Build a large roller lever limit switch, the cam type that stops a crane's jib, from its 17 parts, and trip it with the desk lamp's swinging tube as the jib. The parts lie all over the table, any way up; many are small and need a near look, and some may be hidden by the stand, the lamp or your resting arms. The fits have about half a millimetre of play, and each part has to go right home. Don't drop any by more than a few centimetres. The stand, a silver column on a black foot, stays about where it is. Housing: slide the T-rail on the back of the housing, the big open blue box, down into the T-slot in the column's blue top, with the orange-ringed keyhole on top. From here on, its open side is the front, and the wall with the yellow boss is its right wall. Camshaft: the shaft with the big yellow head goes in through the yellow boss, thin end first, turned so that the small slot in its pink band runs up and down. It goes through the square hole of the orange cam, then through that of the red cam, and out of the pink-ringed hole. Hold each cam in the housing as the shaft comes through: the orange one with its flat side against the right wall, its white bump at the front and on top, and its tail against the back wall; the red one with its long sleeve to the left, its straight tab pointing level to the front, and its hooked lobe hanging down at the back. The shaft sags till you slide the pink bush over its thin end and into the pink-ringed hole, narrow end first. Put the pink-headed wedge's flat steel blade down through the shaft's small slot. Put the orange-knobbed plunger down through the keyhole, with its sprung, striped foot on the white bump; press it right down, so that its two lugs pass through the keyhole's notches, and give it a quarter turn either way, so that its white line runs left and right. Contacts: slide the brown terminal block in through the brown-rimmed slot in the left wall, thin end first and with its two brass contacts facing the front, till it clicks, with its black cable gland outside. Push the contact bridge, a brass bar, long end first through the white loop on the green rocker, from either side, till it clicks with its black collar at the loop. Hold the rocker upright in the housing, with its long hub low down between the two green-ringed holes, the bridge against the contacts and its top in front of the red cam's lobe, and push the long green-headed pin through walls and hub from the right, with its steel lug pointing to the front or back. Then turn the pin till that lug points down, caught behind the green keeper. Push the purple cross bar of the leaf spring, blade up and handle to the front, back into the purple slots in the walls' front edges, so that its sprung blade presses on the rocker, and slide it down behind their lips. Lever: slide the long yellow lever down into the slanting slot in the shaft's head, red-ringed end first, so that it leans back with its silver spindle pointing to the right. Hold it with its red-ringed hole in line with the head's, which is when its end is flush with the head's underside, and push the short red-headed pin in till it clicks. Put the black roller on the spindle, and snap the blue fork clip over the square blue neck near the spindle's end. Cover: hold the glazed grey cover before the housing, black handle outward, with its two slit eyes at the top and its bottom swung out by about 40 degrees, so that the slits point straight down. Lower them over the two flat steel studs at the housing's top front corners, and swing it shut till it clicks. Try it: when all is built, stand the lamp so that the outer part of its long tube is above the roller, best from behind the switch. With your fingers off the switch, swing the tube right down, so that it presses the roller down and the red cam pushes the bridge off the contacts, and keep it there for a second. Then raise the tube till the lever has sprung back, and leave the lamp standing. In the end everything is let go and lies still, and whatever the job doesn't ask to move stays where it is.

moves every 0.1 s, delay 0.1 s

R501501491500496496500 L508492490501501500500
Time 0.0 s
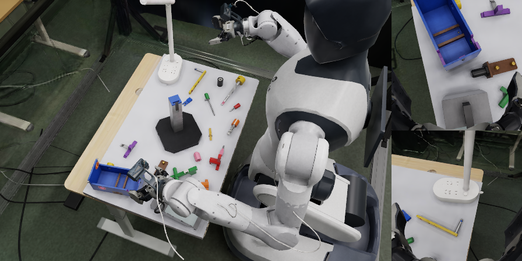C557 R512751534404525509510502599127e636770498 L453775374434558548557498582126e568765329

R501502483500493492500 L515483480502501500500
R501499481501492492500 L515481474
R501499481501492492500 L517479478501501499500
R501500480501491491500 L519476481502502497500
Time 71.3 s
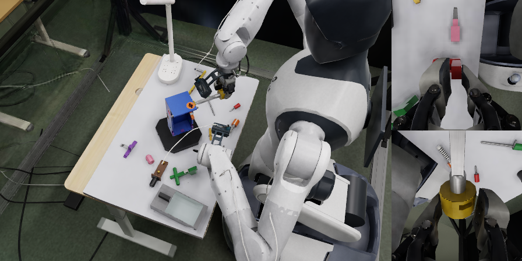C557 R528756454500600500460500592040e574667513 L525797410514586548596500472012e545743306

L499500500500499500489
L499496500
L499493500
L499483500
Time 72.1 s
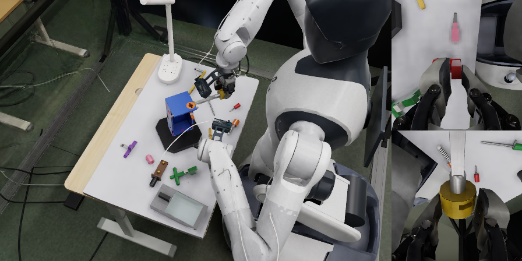C557 R528756454500600500460500592040e574667513 L526790410514586548596499473012e543740305

hold
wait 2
L496488496507498500490
L493475491515496500490
L490476488517495501490
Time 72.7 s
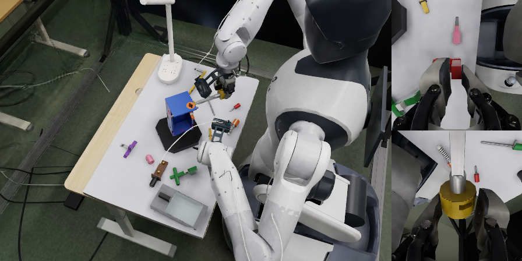C557 R528756454500600500460500592040e574667513 L524784409513580559597502476012e546735300

L491481489517495500490
L492486491517495499490
L492489492516495499490
L492491494516495499490e521489491
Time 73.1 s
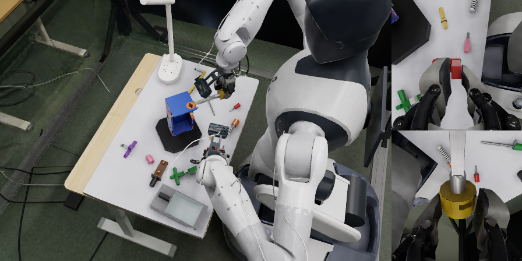C557 R528756454500600500460500592040e574667513 L521777407509562578598508483012e555725292

L491491496517495499490e521496495
L491494496517495499490
L490494497518494499490
L490495499518494498490
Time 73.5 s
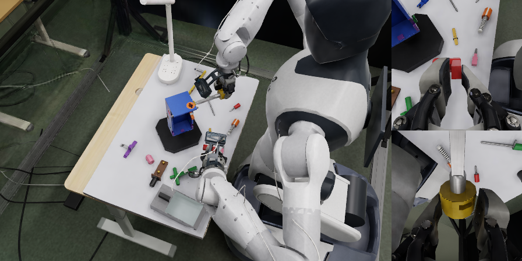C557 R528756454500600500460500592040e574667513 L517772406503540592599511491012e563726291

L489495500518494498490e510513505
L489495502518495499490e505513506
L490496502518495499490
L489495503519495499490
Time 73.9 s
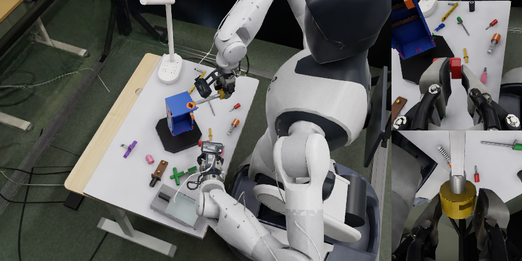C557 R528756454500600500460500592040e574667513 L513769407497515599599511501012e568732294

L488494504518495499490
L486492505518494499490
L485491505518495499490
L485490505519495499490e498524519
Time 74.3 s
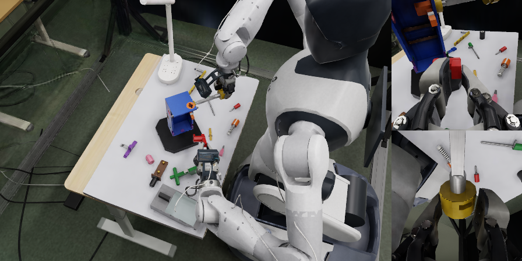C557 R528756454500600500460500592040e574667513 L508765408490489599599509511012e571742300

L484488506519495499490
L483486507518495499490
L482483507518495499490
L479477508519495499490
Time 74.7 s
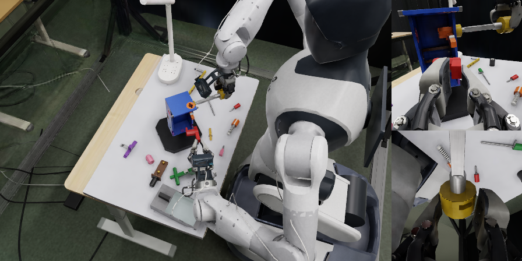C557 R528756454500600500460500592040e574667513 L502760410484466593598504518012e570750307

L476473509519495499490
L484482509511497500490
L493494508504499501490
L497500507
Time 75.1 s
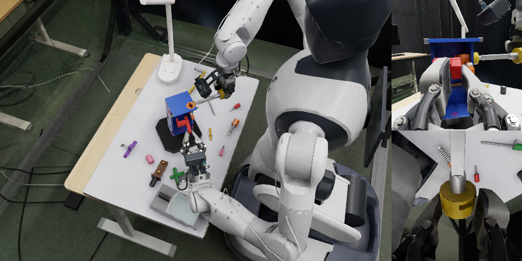C557 R528756454500600500460500592040e574667513 L495752413479449584597500524012e568757315

L497500507
L499500504
L500501502
hold
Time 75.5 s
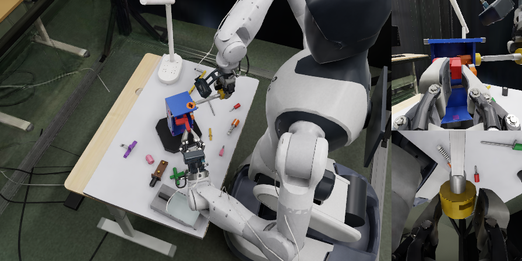C557 R528756454500600500460500592040e574667513 L495752414479449583597500524012e567758317

hold
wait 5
L500500503499498499490
L499500505499496499490
L500499504499496499490
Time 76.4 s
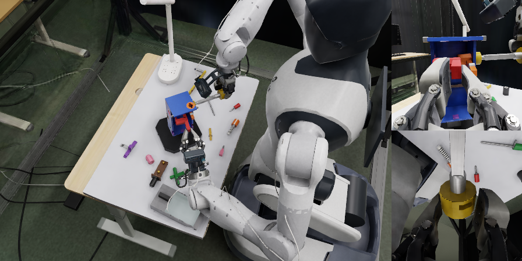C557 R528756454500600500460500592040e574667513 L494752415478450583597500526012e568759317

L500499504499495500490
L500499505499494500490
L500500505500495499490
L500500502
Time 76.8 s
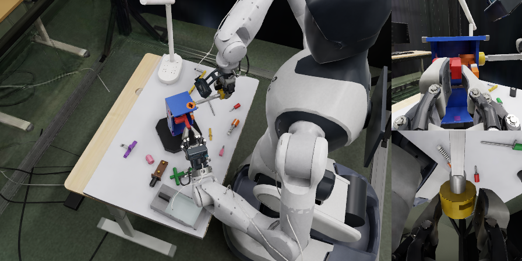C557 R528756454500600500460500592040e574667513 L494752418471451582594500534012e571759318

hold
hold
hold
L500500502499499500490
L499499504500497500490
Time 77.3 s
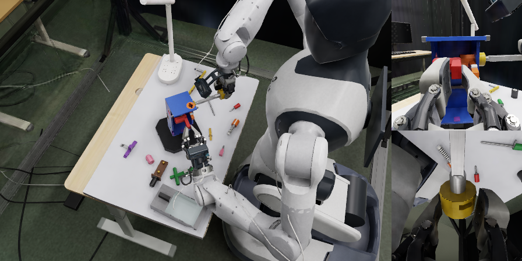C557 R528756454500600500460500592040e574667513 L494752418470451582594499534012e572760319

L499499505500497500490
L499500506500497500490
L498500508
L498500510
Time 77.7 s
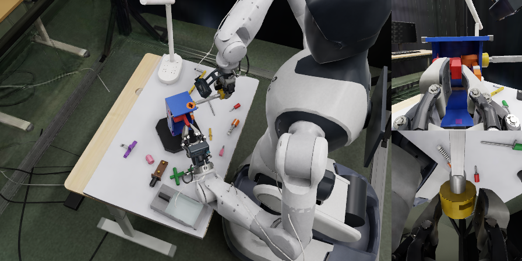C557 R528756454500600500460500592040e574667513 L494752420466451580592499539012e573761321

L496500510
L496500510500499500490
L496500509
L497500508
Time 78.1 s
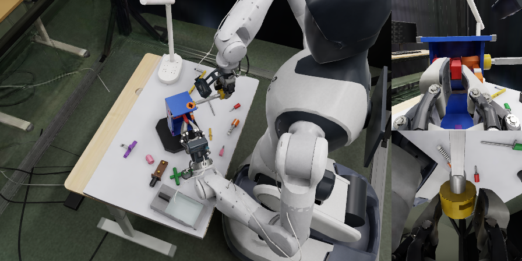C557 R528756454500600500460500592040e574667513 L492752424465451580592499539012e572762324

L497500507
L498500506
L498500506
L497501507
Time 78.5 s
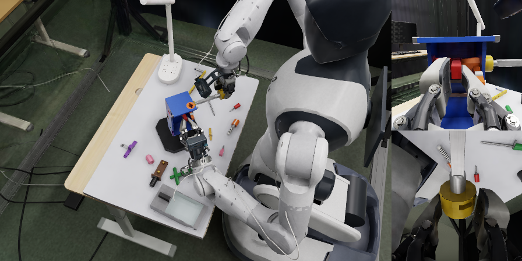C557 R528756454500600500460500592040e574667513 L491752426465451580592499540012e571764326

L498500505500499500490
L499500502
hold
hold
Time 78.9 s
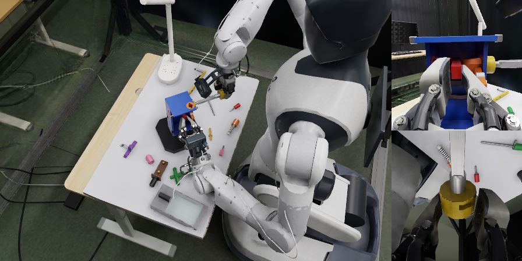C557 R528756454500600500460500592040e574667513 L490752428465451580591499540012e570764327

hold
R499500499
R498500499
R497500498
R497500498
R497500498
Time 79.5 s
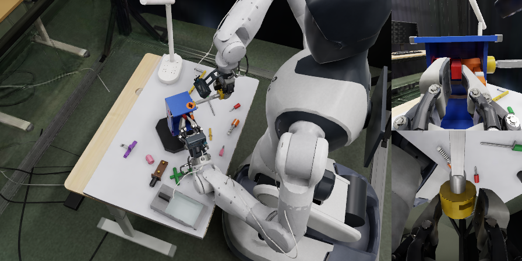C557 R528756454500600500460499592040e573667512 L490752428465451580591499540012e570764327

R497500498
R497500498
R497500498
R497500498
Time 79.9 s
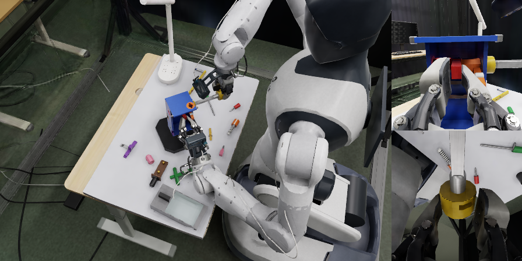C557 R527756453500600500460500592040e572667511 L490752428465451580591499540012e570764327

R496500498
R496500498
R496500498
R496500498
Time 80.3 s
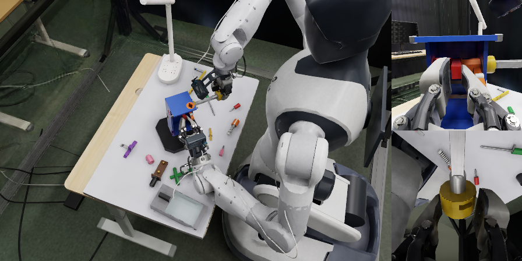C557 R525756453500600500460500592040e571667511 L490752428464451580591499540012e570764327

R495500498
R497500499
Re502496497
Re502496498
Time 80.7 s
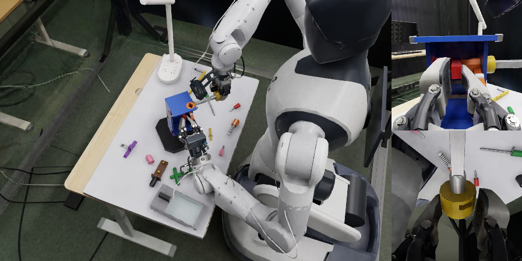C557 R524756452500600500460500592040e571667510 L490752428464451580591499540012e570764327

hold
hold
hold
R497500499500500500506 L500500500500500500506
R494500498
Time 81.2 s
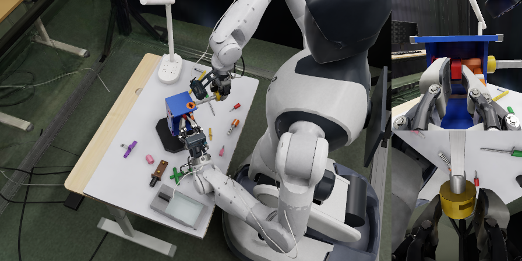C557 R524756452500600500460500591040e571666509 L490752428464451580591499540012e571764327

R494501498
R494501498499499500500
R495501498
R496500498
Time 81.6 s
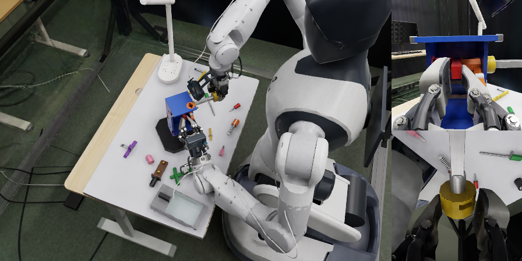C557 R522756451499600500459500591040e570666508 L490752428465451580591499540012e571764327

R497500498
R497500498
R497500498
R497500498
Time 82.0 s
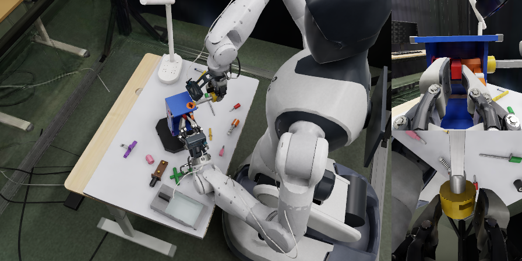C557 R521756451500600499459500591040e569667508 L490752428465451580591499540012e571764327

R494500497
R492500496
R491500495
R491500495e495498491
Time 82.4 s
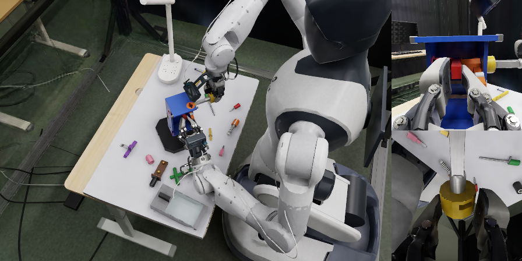C557 R518756450500600499459500591040e567667506 L490752428465451580591499540012e571764327

R490500495e495497490
R491500496
R494500498
R496500498
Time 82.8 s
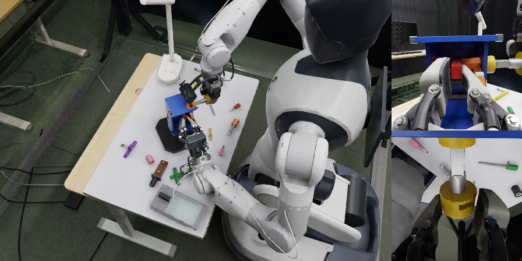C557 R515756448499600499459500591040e565666503 L490752428465451580591499540012e571764327

R497500498
R496501498
R496501498
R496500498
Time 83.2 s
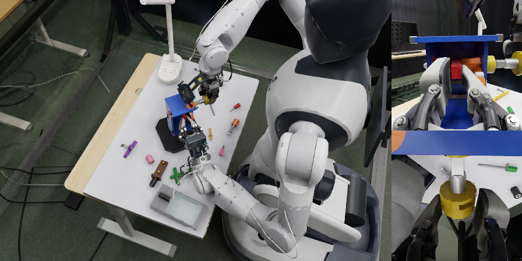C557 R513756447500600499459500591040e564667502 L490752428464451580591499540012e571764327

R496500498
R496500498
R496500498
R497500499
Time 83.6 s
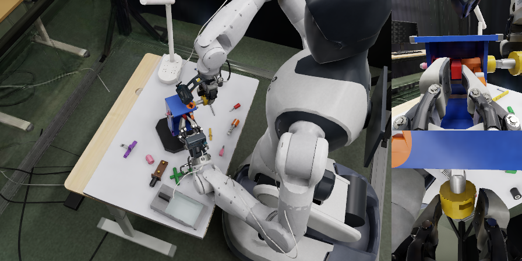C557 R512756447500600499459500591040e564667501 L490752428464451580591499540012e571764327

Re501497496
Re501496497
hold
hold
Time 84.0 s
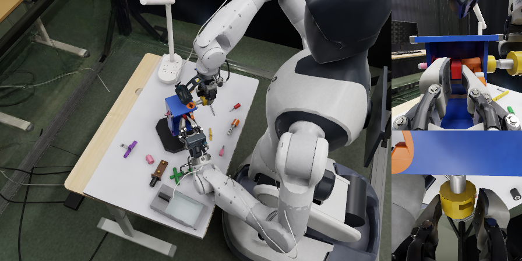C557 R512756447500600499459501591040e564666500 L490752428464451580591499540012e571764327

hold
L500500500500500500514
L500500500500500500506
hold
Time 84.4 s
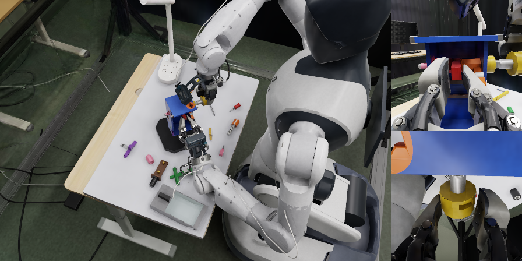C557 R512756447500600499459500591040e564666500 L490752428465451580591499540018e571764327

hold
hold
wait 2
L502503496
L503505493
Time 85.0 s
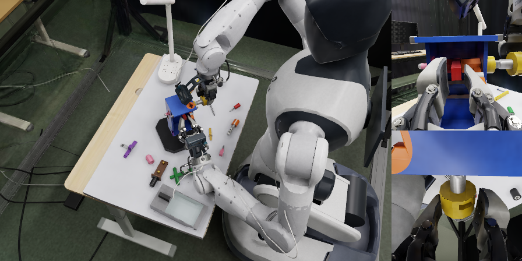C557 R512756447500600499459500591040e564666500 L491752427465451579592499540019e571764327

L503505494
L501504494
L502504494
L502504493
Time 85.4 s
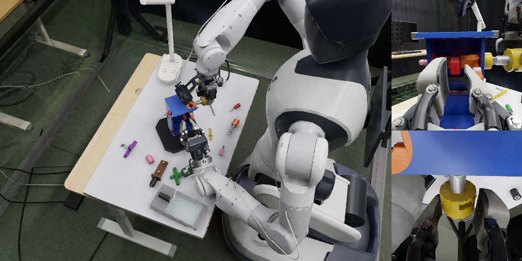C557 R512756447500600499459500591040e564666500 L492753425465451579592499540019e572763326

L502505493
L501505493
L501504495
L500503497
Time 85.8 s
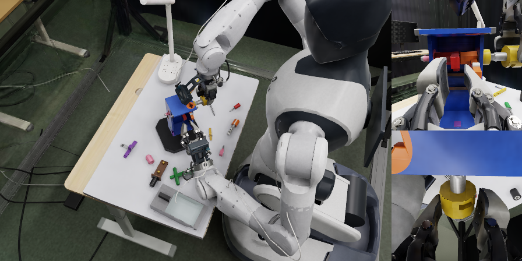C557 R512756447500600499459500591040e564666500 L493755423465451579592499540019e572763324

L500502499
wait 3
R498500498
R496500497500501501500
R495500497
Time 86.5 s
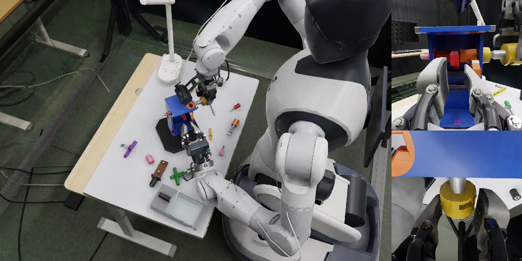C557 R511756446499600499459500591040e563666499 L493755423465451580592499540019e573763324

R495501497
R496501497
R497501498
R498501499
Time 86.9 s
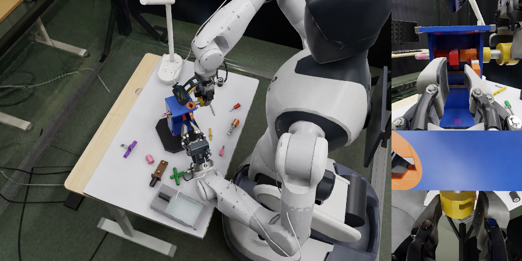C557 R509756445498600499460500592040e562666498 L493755423465451580592499540019e573763324

R498501499
R497501498
R496501498
R495501497
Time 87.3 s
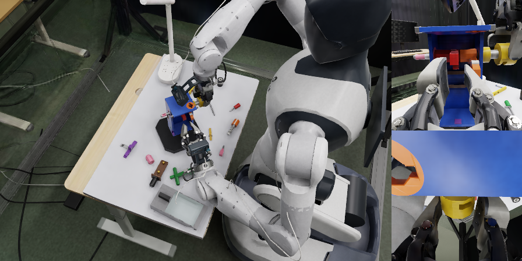C557 R508756445499600499460500592040e561667497 L493755423465451580592499540019e573763324

R495501498
R495501498
R496501498e498497493
R496501498e499497492
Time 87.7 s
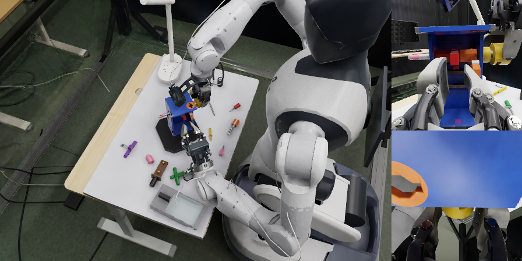C557 R506756444499600499460500592040e561667496 L493755423465451580592499540019e573763324

R496501499
R497501499
hold
hold
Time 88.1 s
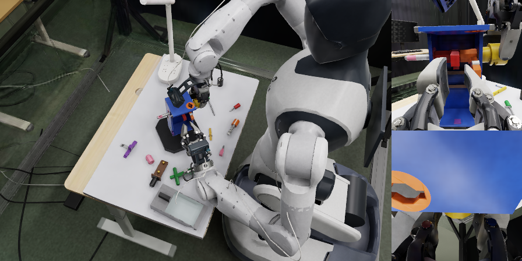C557 R505756443499600500460500591040e560667494 L493755423465451580592499540019e573762324

hold
L493508497493500496530
L487516494486499492530
L485517492483499492521
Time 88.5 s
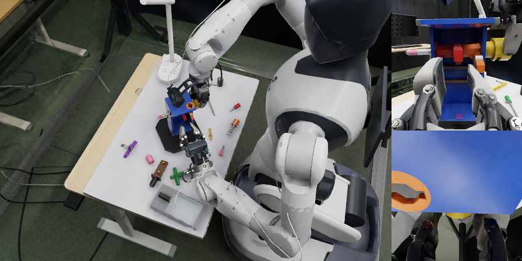C557 R505756443499600500460500591040e560667494 L490759422461462584591498541043e573761321

L486516493483499492506
L486516493483499492500
L486516493483499491500
L486516493483499491500
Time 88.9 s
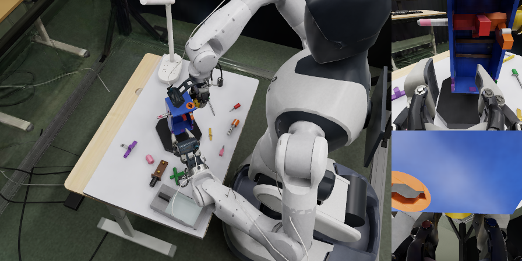C557 R505756443499600500460500591040e560667494 L484766419457486589590497543048e572757315

L486515493483499492500
L485515493483499492500
L485514493484499492500
L484514493484499492500
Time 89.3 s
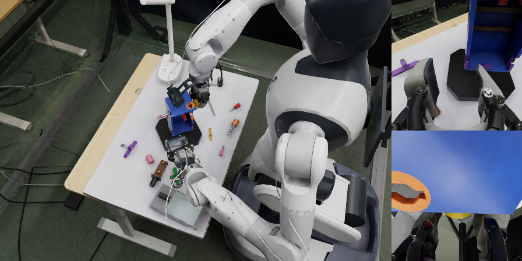C557 R505756443499600500460500591040e560667494 L478776416455518588589496546048e567754311

L484515494483499492500
L484515494483499492500
L485515495484499492500
L485515495483499492500
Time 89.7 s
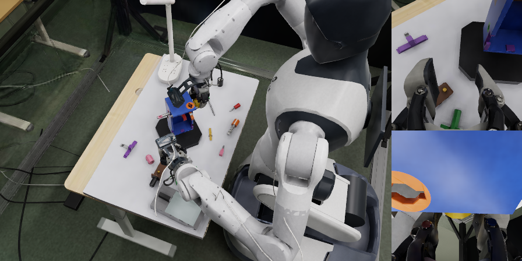C557 R505756443499600500460500591040e560667494 L472783412457544579587496549048e558753311

L485516494483499492500
L485515495484500492500
L485516495484500491500
L490508498490500495500
